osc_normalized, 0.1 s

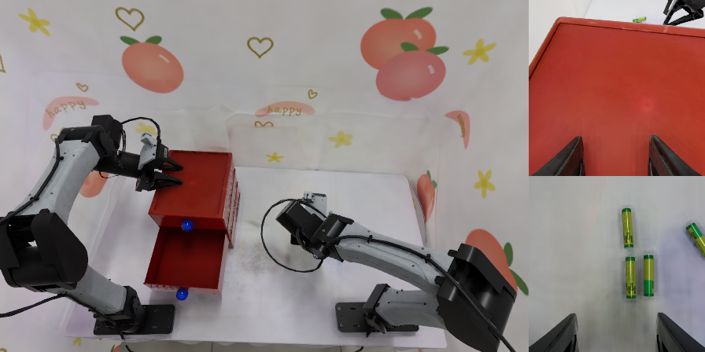R 220 -149 85, 51 -1 -86, -9 -99 -4, 49. L 313 191 229, 9 -83 -55, -99 -10 -1, 41. Camera -89 -44 866, 52 2 -85, -1 -100 -2

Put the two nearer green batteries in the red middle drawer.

[0.053, -0.040, -0.009, -0.005, 0.028, -0.048, -0.03, 0.000, 0.000, 0.000, 0.000, 0.000, 0.000, 0.19]
